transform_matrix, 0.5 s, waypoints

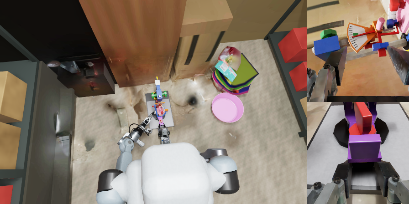R 381 -39 28, 88 8 -46, 9 -100 0, 30. L 424 22 201, 73 -67 -13, 5 24 -97, 55. Camera 51 38 1493, 34 -2 -94, -11 -99 -1
right matrix: 0.458 0.090 0.884 0.381 0.046 -0.996 0.078 -0.039 0.888 0.005 -0.460 0.028; gripper: 0.030
left matrix: -0.677 0.053 0.734 0.424 -0.705 0.243 -0.667 0.022 -0.214 -0.969 -0.127 0.201; gripper: 0.055

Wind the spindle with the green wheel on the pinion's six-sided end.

right matrix: 0.458 0.103 0.883 0.381 0.044 -0.995 0.093 -0.025 0.888 -0.003 -0.461 0.029; gripper: 0.015
left matrix: -0.676 0.053 0.735 0.424 -0.705 0.242 -0.666 0.022 -0.213 -0.969 -0.126 0.201; gripper: 0.056
